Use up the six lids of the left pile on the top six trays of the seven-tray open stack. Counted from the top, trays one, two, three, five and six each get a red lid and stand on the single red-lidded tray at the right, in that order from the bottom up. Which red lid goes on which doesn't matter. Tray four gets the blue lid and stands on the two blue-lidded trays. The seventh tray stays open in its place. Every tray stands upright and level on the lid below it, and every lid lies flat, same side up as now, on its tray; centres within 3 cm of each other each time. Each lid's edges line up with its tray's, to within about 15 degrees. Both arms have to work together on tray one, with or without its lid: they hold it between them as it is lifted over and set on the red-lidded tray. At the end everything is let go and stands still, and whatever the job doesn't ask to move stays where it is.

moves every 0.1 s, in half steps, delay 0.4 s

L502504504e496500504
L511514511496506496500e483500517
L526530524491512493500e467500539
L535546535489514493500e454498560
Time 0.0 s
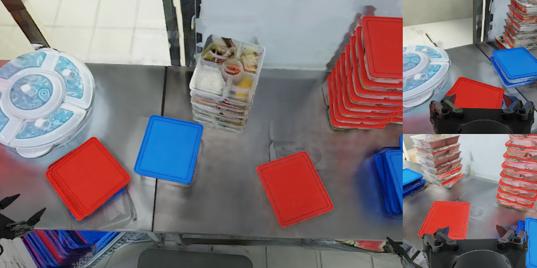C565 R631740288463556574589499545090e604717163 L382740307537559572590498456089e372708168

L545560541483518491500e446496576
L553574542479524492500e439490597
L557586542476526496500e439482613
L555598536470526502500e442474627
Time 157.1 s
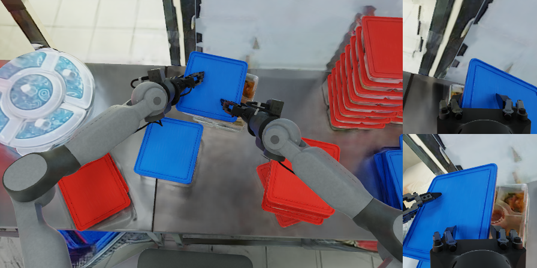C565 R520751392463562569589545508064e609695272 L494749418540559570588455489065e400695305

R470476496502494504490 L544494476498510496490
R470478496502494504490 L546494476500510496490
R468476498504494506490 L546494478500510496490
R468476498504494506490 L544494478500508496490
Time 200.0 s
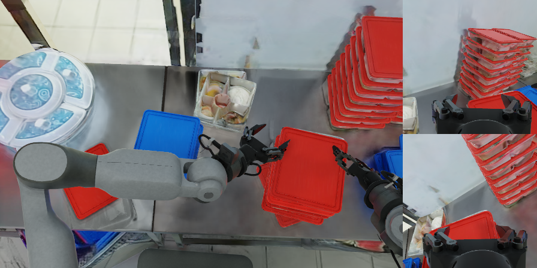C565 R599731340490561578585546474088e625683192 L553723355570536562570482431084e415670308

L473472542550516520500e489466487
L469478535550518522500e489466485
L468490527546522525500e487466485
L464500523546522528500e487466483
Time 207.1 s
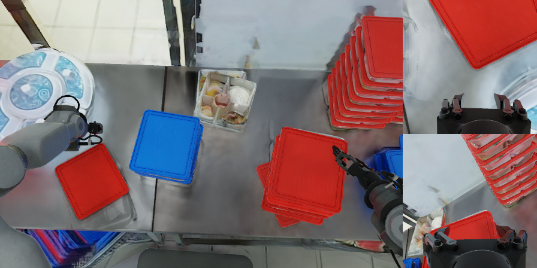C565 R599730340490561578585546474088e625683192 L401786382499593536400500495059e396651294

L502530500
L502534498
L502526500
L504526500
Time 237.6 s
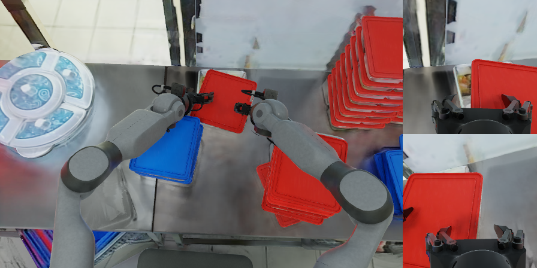C565 R540786404491584554597521485084e588684291 L501787424538566564592479468086e426700311

R495502516504510506500e502532500 L498498496494502494500
R497506514505512508500 L500500494494504494500
R502502524507516510500 L505500488491506491500
R500504520505514508500 L499500490491504493500
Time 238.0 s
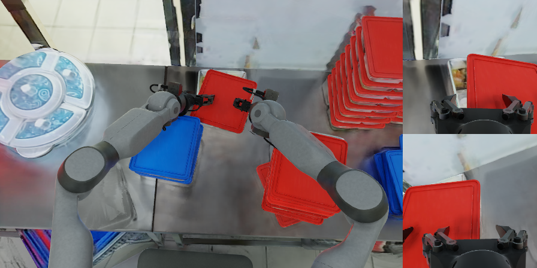C565 R540786408492581558594526477089e587687292 L502788421545568558589472465088e424700311

R496504520507514508500 L495500492491504493500
R496502526509516507500e490534503 L501500490491508491500
R496504520505514508500e492536503 L497502492491506493500
R496506520505514510500 L497502492492504495500
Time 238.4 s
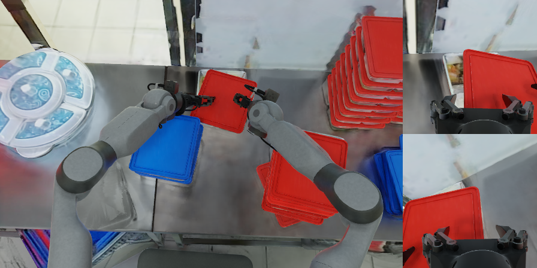C565 R540787413494578562590532469089e587692292 L503788419550569553586465463088e423701311

R498504526507516510500 L503502488491506493500
R496504520507514508500 L503502490493506492500
R493512511502506504500 L498514498
R494522500 L500522502
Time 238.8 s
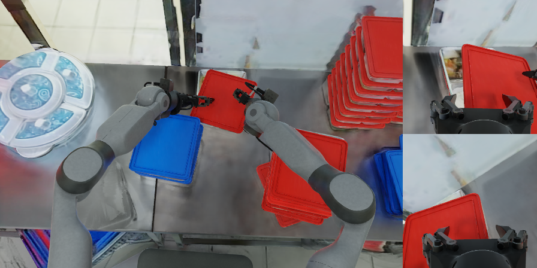C565 R540787418497574567584538461089e585697293 L503788416557569545582458462088e423702311

R490522503e490528501 L510522497
R482518505e484528503 L514514497
R474512502500500502492 L518506497500500502486
R474506502500500500492 L520504498500500502486
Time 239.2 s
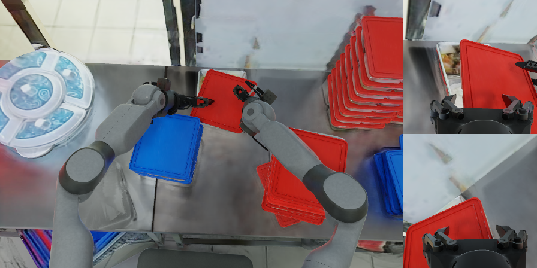C565 R540788421499572569580542457089e582701294 L503789415561568541579453461088e424703310

R476502502500500500485 L522500498500500500480
R476500502500500502489 L520500500500500500488
R470498500500498502486 L524500496500500500485
R464498499498498502488 L531500492500502498486
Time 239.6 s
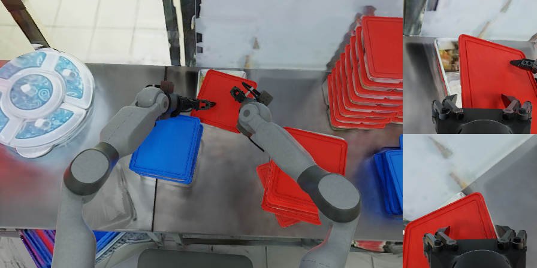C565 R537791422500572570580542457085e580704294 L505792414560569541579453461081e426705310

R464488497498496502486 L531492488498504498483
R463478495500496504486 L531482486498504498484
R466446499500494504486 L533448489500504498484
R466414505500494504488 L535418491
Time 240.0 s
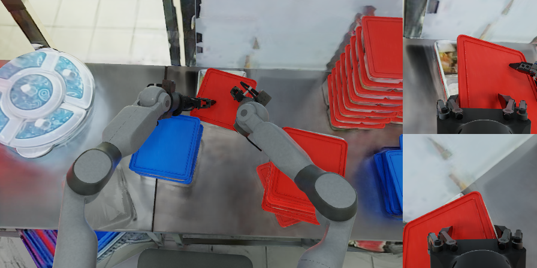C565 R537792423502572570579542455077e578704295 L506791415559569542581454462073e427705311

R470390504502494504492e520466494 L541398487500506496490e485432507
R472386498504496506494e527468490 L546400476500506494485e482428503
R471392492505496508494 L546404470500508496486
R469394490502494506495 L548406466500508496486
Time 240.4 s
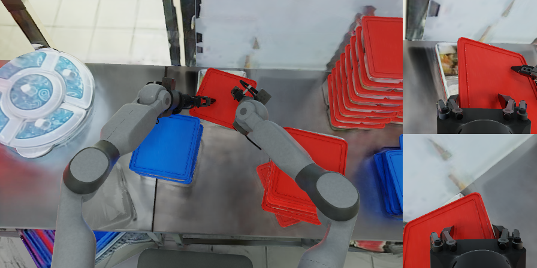C565 R538788422503573568579540454070e579702295 L505786416558570542582455463072e426701311

R473392488502494506505 L551404464500508496490
R477392486504494506500 L555406462500508496490
R486400473504494506500 L564414447500508494490
R493406460504494506500e544484471 L569420436500508494490
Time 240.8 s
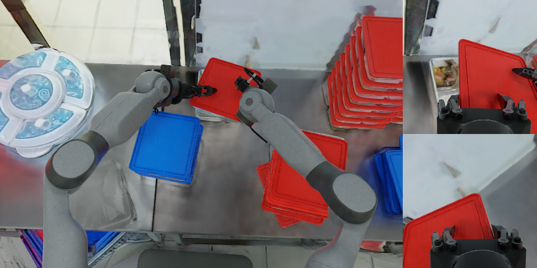C565 R539770420504573568579540453068e585696293 L506768415558570543582455463070e420689311

R496410452502494506500e547490464 L575424428498510496490e497436490
R496412452504496506500 L575426428500510496490e503434490
R496414452504496506500 L574426426500510496490
R496414450502494506500 L576430422498510496490
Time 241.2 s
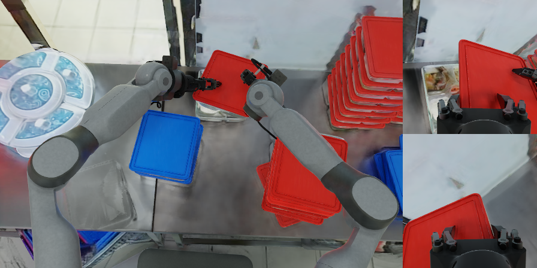C565 R543754415504573568579540453068e591689289 L510752410558570543581455463070e416679310

R496410450504494506500 L576426424500510496490
R496408452506494506500e535492463 L576424424500510496490
R496414448504492506500e535498461 L576430420500510496490
R496418446504492506500 L578434418500510496490
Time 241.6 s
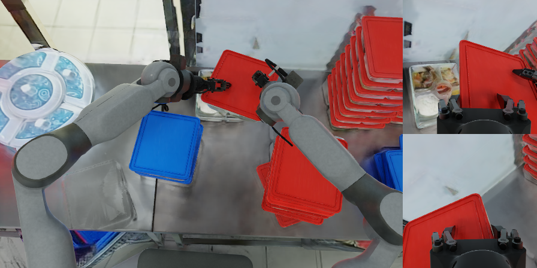C565 R551741405506573568578539451068e601686281 L517739401558570542581455463069e414668307

R499424442504494506500 L580440414500510496490e504488498
R499426440506494506500 L582440413500510496490e506494500
R488440455506492506500 L570456424498510494490
R476454472504490506500 L557470439498510494490
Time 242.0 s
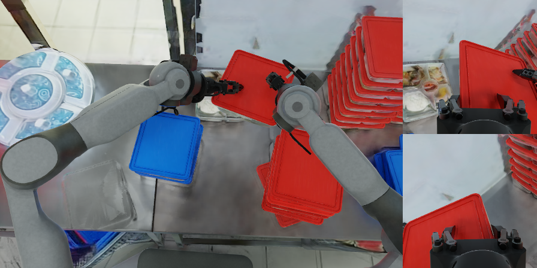C565 R559728395506574567577539450068e609684273 L525726391559570542581455462069e413661305

R467468489504492506500 L547482454498510496490
R462474499504492506500 L541488463498510496490e508510505
R460480501504492504500 L539492465498508496490e509512507
R460478501504492504500 L539494465498508494490
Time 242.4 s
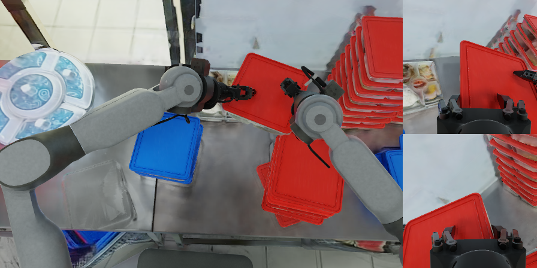C565 R566719384507573568576540449068e615683265 L531718382559569541580455461069e412659304

R458478503504490504500 L537492465498508494490
R456480503504490506500 L537492465498510496490
R456480503504492506500 L538494467498510496490
R456480503504492506500 L538494467498510496490
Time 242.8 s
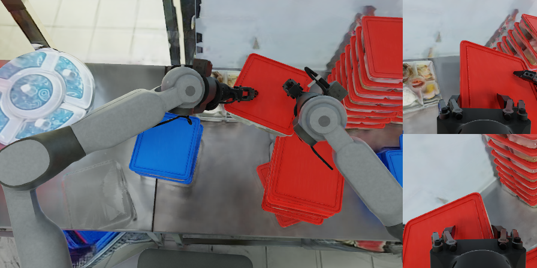C565 R566719383507573567576540449068e615683263 L532717381559569541580455461068e412659304

R458480503504490506500 L538494467498508496490
R458480503504490504500 L538494467498508496490
R465482495504492506500 L545496456498510496490
R471484484504492506500 L552498448498510496490
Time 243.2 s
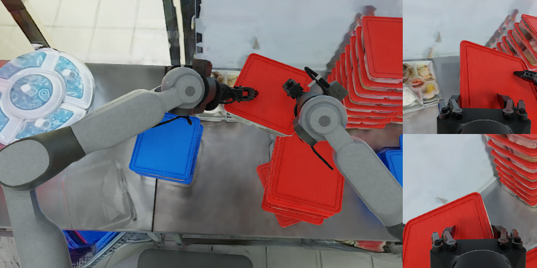C565 R566718383507574567576539449068e615682263 L532717381559569541580455461068e412660304

R476486478504492506500 L556498442498510496490
R476486478504492506500 L555498440498510496490e511524511
R475486482504492504500 L554498444498510496490e509530513
R473486482504492504500 L554500442498510494490
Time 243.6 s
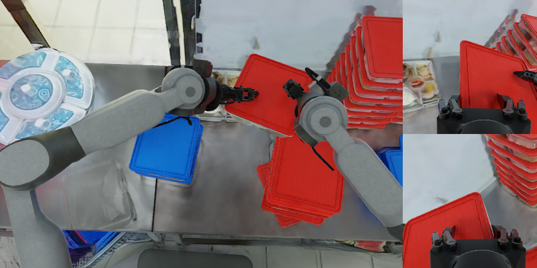C565 R567719382507574567576539449067e616683262 L533717380559569541580455461068e412660305

R472486480504492506500 L551500440498510496490
R474488478504492506500 L553498438498510496490
R476486478504492506500 L555498438498510496490e515524511
R473486482504492506500 L552498442498512496490e515532513
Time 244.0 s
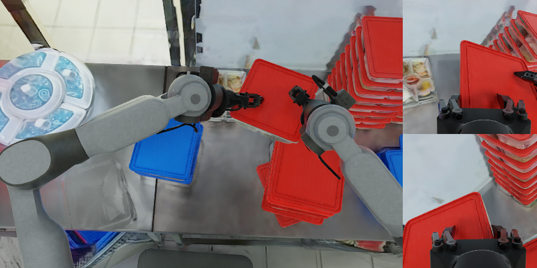C565 R571719378508574567576539448067e619683257 L537718376559569541580455460068e413663306

R473488482504492504500 L552500442498512496490
R472488480504492504500 L553498440498510496490
R476488478504492506500 L555498438498510496490
R476488478504492506500 L555500436498512496490e521526510
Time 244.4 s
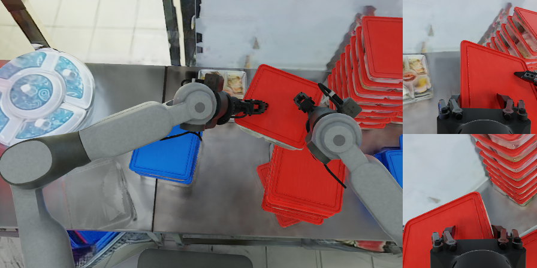C565 R574720373508574567576540448067e621684253 L540719372559569541580455460068e413665306

R473488482504490506500 L551500440498512496490e519532513
R473488482504490504500 L551500440498510496490
R475486482506492506500 L553498438498510496490
R476488480504492506500 L553498436498512496490
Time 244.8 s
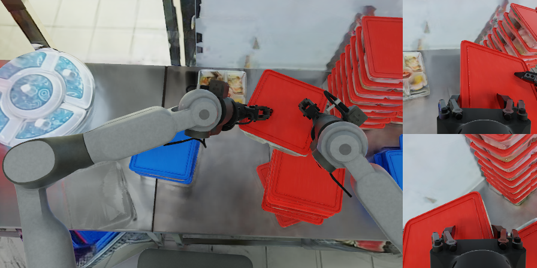C565 R577721369509573567575539447067e623685248 L543719367559569541580455460068e414668307

R474488480504492504500 L553498436498512496490e523526510
R473488484504492504500 L551498438498510496490e523532510
R475488482504492504500 L553498438498510496490
R474488480504490506500 L553498436498512496490
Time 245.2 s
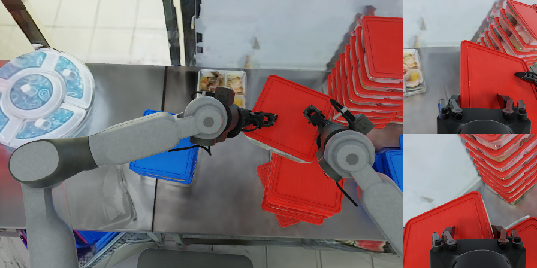C565 R580722364509573567575540447067e625686242 L546720363560569541580455459068e415672309

R474488480504490506500 L553498434498512496490
R474490480504492506500 L553500434498512496490e527524508
R471488484504492506500 L549498438498512496490e525530508
R471488484504490504500 L549498438498512496490
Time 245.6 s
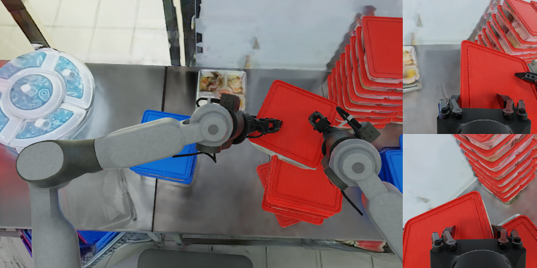C565 R583723360509573567575539447067e626687237 L549721359560569541580455459068e417676310

R473488482506490504500 L551498436498512496490
R474490480506490506500 L551498434498512496490
R472490480504490506500 L551500434498510496490e529524506
R471490484504492506500 L547498436498510496490e529528506
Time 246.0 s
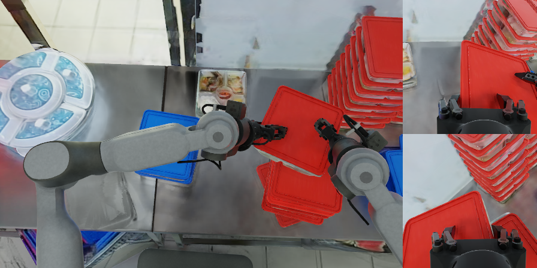C565 R586723355510574567574539446067e628688231 L552722355560569540579455459068e420679311

R471490484504492506500 L547498438498512496490
R471490484504490506500 L549498436498512496490
R473490482504490504500 L551498434498510496490
R472490480504490506500 L549498434498512496490
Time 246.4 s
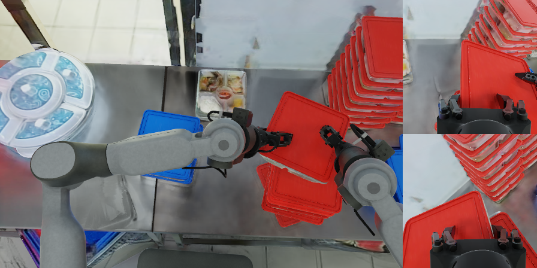C565 R590724351510573567574540446067e628689225 L556723351560569540579455458068e422681311

R469490484504490506500 L545498436498512496490e526520504
R467494487504490506500 L545504438498510496490e528524504
R469498486504490504500 L545508438498510496490
R469502486504490504500 L545510436498512496490
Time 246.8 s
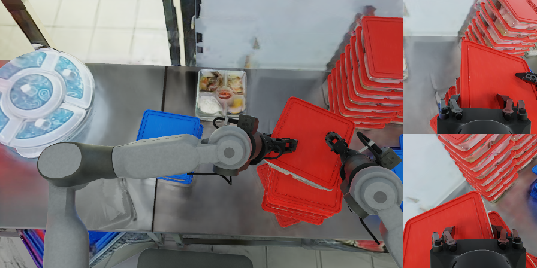C565 R593725346511573567574539445067e629690219 L559724346560569539579455458068e425683312

R467504485504490506500 L545512436498512496490
R467504485504490506500 L545512436498512496490
R461508493504490506500 L540514445498510496490
R454510504504488506500 L532516451498510496490
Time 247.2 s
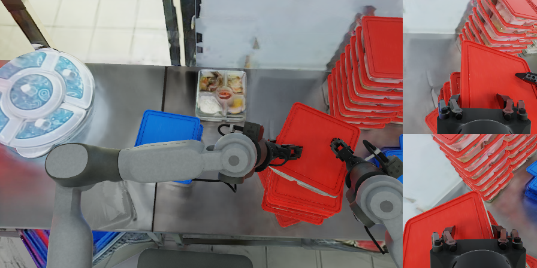C565 R596726342511573567574539445067e629690213 L562726342561569539579455458068e428686312

R452514506504488506500 L529520456498510496490
R452514506504488504500 L531520457498512496490
R454510506504490504500 L527516458498512496490
R454504508504490506500 L525510458498510496490
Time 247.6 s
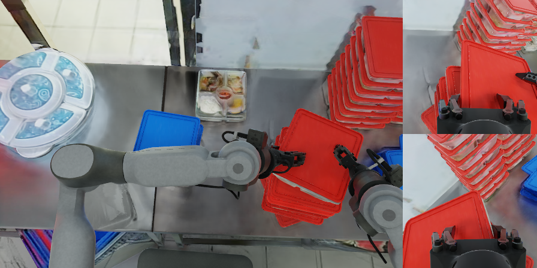C565 R599730339511573567573540445067e628691208 L564729339561569539579455458068e430688312

R466502505502488506518 L513506459498510496514
R478500502502490506518 L501504460498510496511
R494500500500494504512 L498496468498508496508
R513498493500498502506 L487496489498504498510
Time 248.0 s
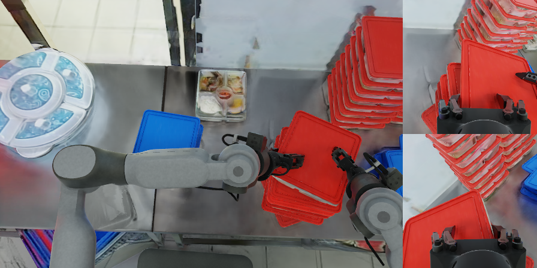C565 R599733339511572568573540445068e628691206 L565733339561569539578455457068e429689312

R525492490 L482496501500502500510
R525492490 L483498507500500500507
R516472495 L490478503
R510456495 L494456502
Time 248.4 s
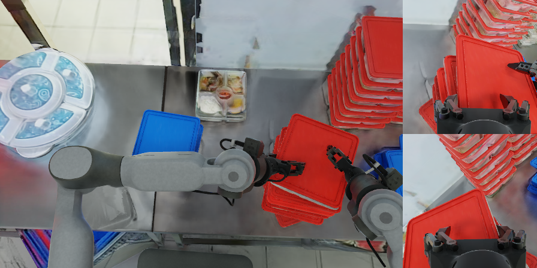C565 R596734339506572569575542449085e628691205 L564734335564568536576453454080e427690312

R506418502 L498420502
R502394504 L498400504
R499422508 L502428506
R497466508 L502474504
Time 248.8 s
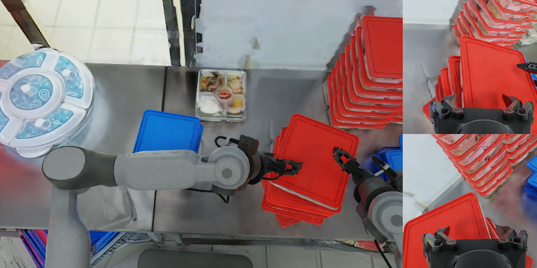C565 R600731337506573569575542449088e627692203 L561731335564569535575453454088e424689312

hold
hold
hold
hold
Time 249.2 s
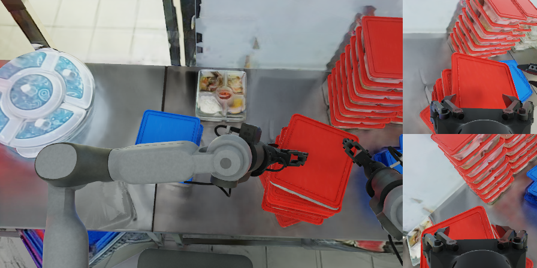C565 R601717337506572569575543449088e628692206 L561717336564568535575453454088e424682312

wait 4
R498464476512500499500 L479466488505500490500
R496428454524500498500 L458430475512500479500
R501408440530500498500 L445410468516500475500
R503410438530502498500 L449412460514502475500
R505446461518502499500 L470446472509502485500
R503482484506502500500 L491482487504502494500
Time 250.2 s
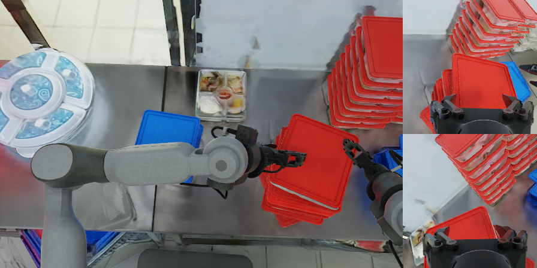C565 R599712335506568573575545452088e627693203 L558713335567565537574451453088e420682311

L500498496e500510500
hold
hold
hold
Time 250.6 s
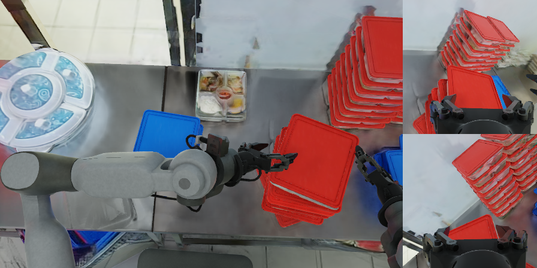C565 R599699326507556582576551459088e624698189 L550700330575552541567445449088e407683308

hold
hold
hold
hold
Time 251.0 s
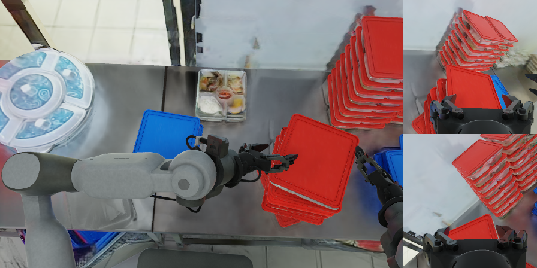C565 R599699326507556582576551459088e623698189 L550700329575552541566445449088e407684308

hold
hold
hold
hold
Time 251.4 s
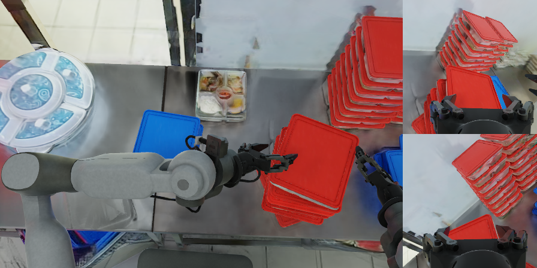C565 R599699325507556582576551459088e623698189 L550700329575552541566445449088e407684308

hold
hold
hold
hold
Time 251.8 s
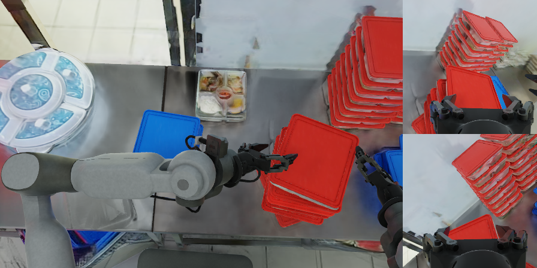C565 R599699325507556582576551459088e623698189 L550700329575552541566445449088e407684308

hold
hold
hold
hold
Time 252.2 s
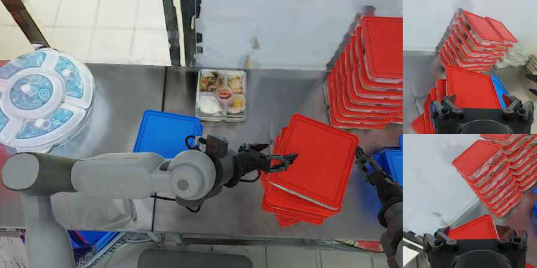C565 R599699325507556582576551459088e623698189 L550700329575552541566445449088e407684308

done
